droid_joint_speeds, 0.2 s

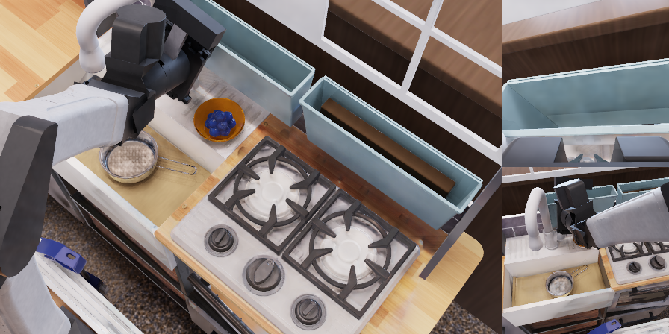R joints 21 101 53 18 11 21, 444 148 73, 86 12 -49, 1 -98 -21, 11. Camera 53 -268 839, 36 28 -89, 62 -79 0

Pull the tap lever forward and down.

[0.07, -0.11, -0.23, 0.22, 0.11, 0.04, 0.92]
